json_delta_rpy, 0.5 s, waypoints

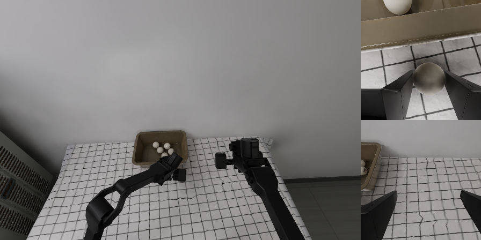R 361 -295 238, 75 2 -66, 1 -100 -1, 85. L 402 -1 24, 48 -4 -88, -15 -99 -3, 37. Camera -43 -55 882, 70 -2 -71, -5 -100 -2

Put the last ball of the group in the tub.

{"right": {"position": {"x": 0.0, "y": 0.1, "z": -0.1}, "rotation": {"roll": 0.0, "pitch": 0.0, "yaw": 0.1}, "grip": 1.00}, "left": {"position": {"x": -16.1, "y": 6.6, "z": 44.3}, "rotation": {"roll": 0.2, "pitch": 0.1, "yaw": -0.2}, "grip": 0.40}}
